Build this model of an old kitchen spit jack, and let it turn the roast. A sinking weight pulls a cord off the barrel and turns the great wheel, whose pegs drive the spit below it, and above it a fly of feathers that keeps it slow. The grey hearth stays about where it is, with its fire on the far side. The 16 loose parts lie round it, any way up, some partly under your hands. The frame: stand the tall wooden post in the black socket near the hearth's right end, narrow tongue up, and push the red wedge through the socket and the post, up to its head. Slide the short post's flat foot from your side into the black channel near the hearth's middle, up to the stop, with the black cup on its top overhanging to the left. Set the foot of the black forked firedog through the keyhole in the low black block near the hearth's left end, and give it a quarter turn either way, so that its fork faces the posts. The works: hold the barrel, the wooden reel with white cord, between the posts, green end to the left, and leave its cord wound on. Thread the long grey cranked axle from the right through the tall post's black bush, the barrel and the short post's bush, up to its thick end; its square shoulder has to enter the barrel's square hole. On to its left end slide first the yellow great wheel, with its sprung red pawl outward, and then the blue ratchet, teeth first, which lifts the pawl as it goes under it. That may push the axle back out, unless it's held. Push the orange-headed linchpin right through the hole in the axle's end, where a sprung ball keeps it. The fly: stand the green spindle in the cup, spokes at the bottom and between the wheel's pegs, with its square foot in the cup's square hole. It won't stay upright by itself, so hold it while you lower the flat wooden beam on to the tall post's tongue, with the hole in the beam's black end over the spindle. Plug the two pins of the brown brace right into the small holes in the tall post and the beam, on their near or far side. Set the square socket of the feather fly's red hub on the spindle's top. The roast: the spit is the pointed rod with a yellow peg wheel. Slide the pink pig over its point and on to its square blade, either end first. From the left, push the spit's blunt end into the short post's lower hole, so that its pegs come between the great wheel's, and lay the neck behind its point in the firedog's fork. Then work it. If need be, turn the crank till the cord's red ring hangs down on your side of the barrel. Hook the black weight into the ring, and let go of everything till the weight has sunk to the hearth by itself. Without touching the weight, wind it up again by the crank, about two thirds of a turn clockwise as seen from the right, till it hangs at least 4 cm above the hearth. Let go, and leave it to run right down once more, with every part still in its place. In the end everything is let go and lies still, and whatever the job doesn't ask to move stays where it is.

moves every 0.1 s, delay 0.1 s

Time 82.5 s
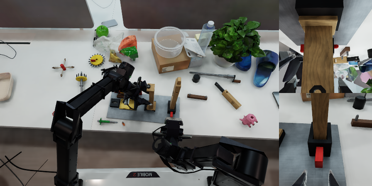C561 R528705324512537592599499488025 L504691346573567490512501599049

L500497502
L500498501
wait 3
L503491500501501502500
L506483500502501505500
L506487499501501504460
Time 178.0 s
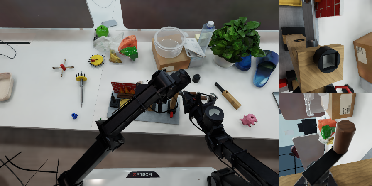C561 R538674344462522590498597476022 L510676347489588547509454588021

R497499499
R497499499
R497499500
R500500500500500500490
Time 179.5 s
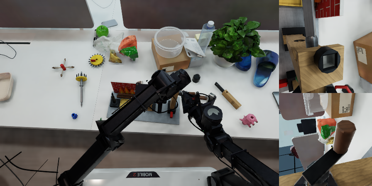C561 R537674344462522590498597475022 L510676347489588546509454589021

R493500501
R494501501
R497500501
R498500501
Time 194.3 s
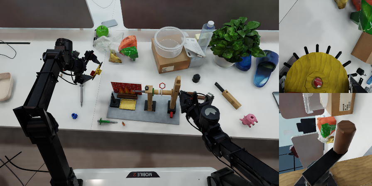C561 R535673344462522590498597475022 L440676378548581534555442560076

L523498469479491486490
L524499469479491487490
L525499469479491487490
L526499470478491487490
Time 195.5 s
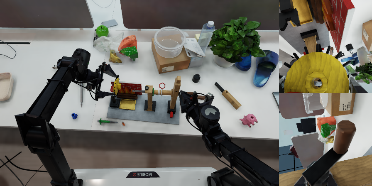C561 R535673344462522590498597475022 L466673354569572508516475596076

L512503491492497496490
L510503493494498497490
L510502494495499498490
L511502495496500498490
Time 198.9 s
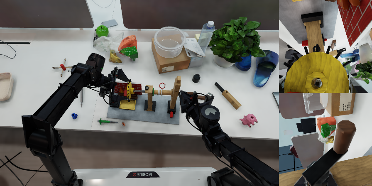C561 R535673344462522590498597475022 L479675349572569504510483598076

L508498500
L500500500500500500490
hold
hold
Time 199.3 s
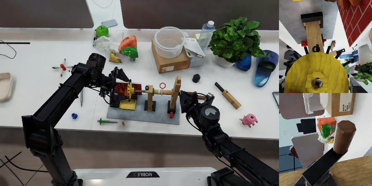C561 R535673344462522590498597475022 L480675349572569505509484598076

hold
hold
L502500500
L504501499500501499490
L505501499500502499490
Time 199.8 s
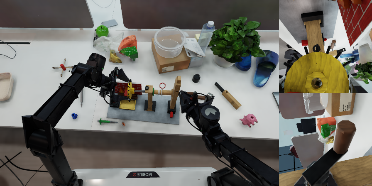C561 R535673344462522590498597475022 L480674349572569504509484598076

L504501500
L502501501
L502501501
L502500502
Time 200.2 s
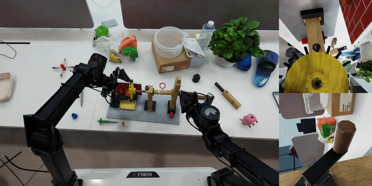C561 R535673344462522590498597475022 L481674349574568503510484598076

L502500501
L501499500
L502499500
L502500499
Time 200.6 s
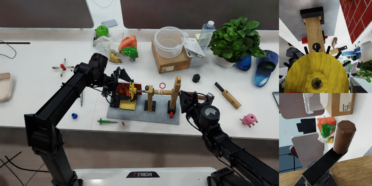C561 R535673344462522590498597475022 L482674349574568503511484598076

L502501499
L502502500
L502501500
L502500500
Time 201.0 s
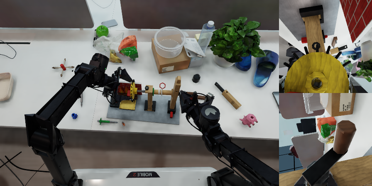C561 R535673344462522590498597475022 L483674349574567503511484598076

hold
L500501501
L501501501
L501501500
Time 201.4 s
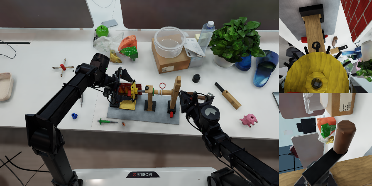C561 R535673344462522590498597475022 L484674349574567503511484598076

L500500500500500500490
L500500500
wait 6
L503500500
L506500499
L507500499
L507500499
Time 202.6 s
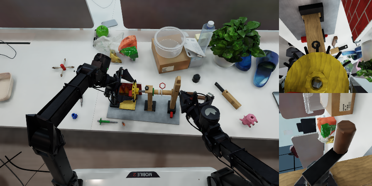C561 R535673344462522590498597475022 L485674348574567503511484598076

L508500499
L507500499
L508500499
L508500499
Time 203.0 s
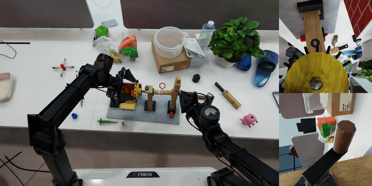C561 R535673344462522590498597475022 L488674348574567503511483598076

L508500499
L508500499
L508500499
L508500499
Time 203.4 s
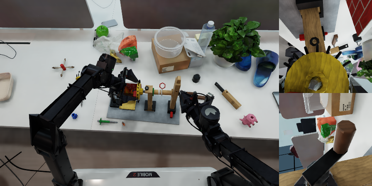C561 R535673344462522590498597475022 L490674348573568503511484598076

L510500498
L511500498
L510500498
L510500498
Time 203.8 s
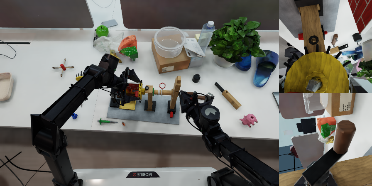C561 R535673344462522590498597475022 L492674348573568503511484598076

L511500498
L510500498
L508500498
L506500499
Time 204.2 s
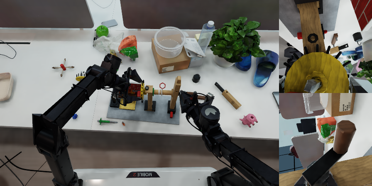C561 R535673344462522590498597475022 L494674348573568504510484598076

L505500499
L505500499
L505500499
L500500500500500500490
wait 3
L500500500500500500514
L500500500500500500512
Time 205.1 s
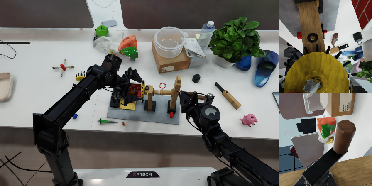C561 R535673344462522590498597475022 L494674348573568503510484598076

L500500500500500500510
hold
hold
hold
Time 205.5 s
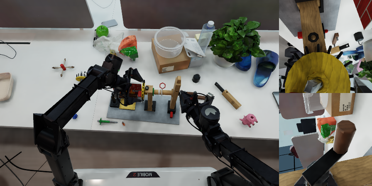C561 R535673344462522590498597475022 L495674347573568503511484598086

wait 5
L491492500
L482484499
L476477498
L476474497
L472490494505501506500
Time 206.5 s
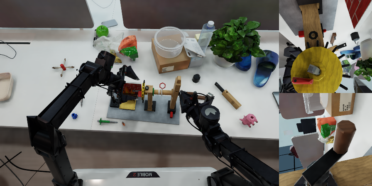C561 R535673344462522590498597475022 L488669348573568504509484598086

L467507492509501512500
L474511494509500512500
L473513496509500513500
L469515496511501515500
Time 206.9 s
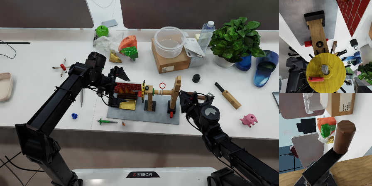C561 R535673344462522590498597475022 L478670346565575509512478597086

L474511498509501513500
L472511499509501514489
L468514497510501516489
L472512497508501514494
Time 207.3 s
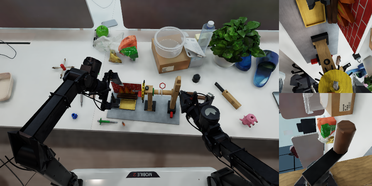C561 R535673344462522590498597475022 L468675344553583516518471594080

L472511499508502515492
L468514497508502517492
L472511497507502514495
L471511498507502515491
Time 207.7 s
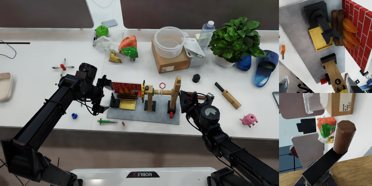C561 R535673344462522590498597475022 L458680342538590522525467591070

L467513498507503517492
L472511498505502515495
L471511498505502516491
L467513497506503518492
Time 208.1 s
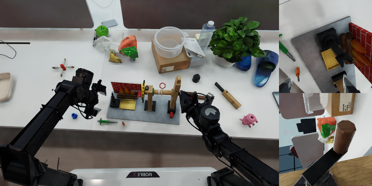C561 R535673344462522590498597475022 L448684340523594527534467588060

L471510497504502516495
L470510498504503517491
L466512497504504519492
L471510497503503516500
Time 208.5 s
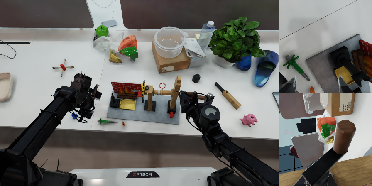C561 R535673344462522590498597475022 L438689338507595530543470585049

L470509498502502517500
L466511497502503519500
L471509497501502516500
L472508498501503516500
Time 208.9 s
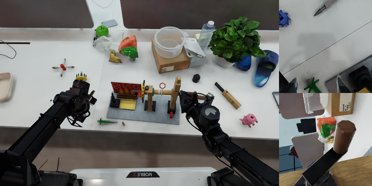C561 R535673344462522590498597475022 L428694336490595531551478583047

L472508498501503516500
L470509497500502517500
L480503499501501512500
L484502500501501510500
